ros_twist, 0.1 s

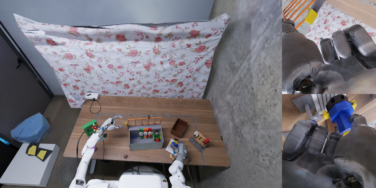R 409 -278 109, 57 29 -77, -40 92 5, 33, tips -54 -139 234, -51 -183 235, -22 -137 133, -3 -139 130, 16 -145 125. L 527 184 249, 9 -93 -34, 100 10 0, 72, tips -85 123 222, -85 207 221, -35 144 124, -15 144 123, 4 153 118. Camera -81 -19 1332, 65 3 -76, 3 -100 -2

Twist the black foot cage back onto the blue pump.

right_twist: {linear: {x: 0.006, y: -0.010, z: -0.044}, angular: {x: -0.08, y: -0.04, z: -0.02}}
right_gripper: {position: 0.000}
right_thumb: {thumb_x: 0.000, thumb_y: 0.000, thumb_z: 0.000}
right_index: {index_x: 0.000, index_y: 0.000, index_z: 0.000}
right_middle: {middle_x: 0.000, middle_y: 0.000, middle_z: 0.000}
right_ring: {ring_x: 0.000, ring_y: 0.000, ring_z: 0.000}
right_little: {little_x: 0.000, little_y: 0.000, little_z: 0.000}
left_twist: {linear: {x: 0.000, y: 0.000, z: 0.000}, angular: {x: 0.00, y: 0.00, z: 0.00}}
left_gripper: {position: 0.075}
left_thumb: {thumb_x: 0.000, thumb_y: 0.000, thumb_z: 0.000}
left_index: {index_x: 0.000, index_y: 0.000, index_z: 0.000}
left_middle: {middle_x: 0.000, middle_y: 0.000, middle_z: 0.000}
left_ring: {ring_x: 0.000, ring_y: 0.000, ring_z: 0.000}
left_little: {little_x: 0.000, little_y: 0.000, little_z: 0.000}
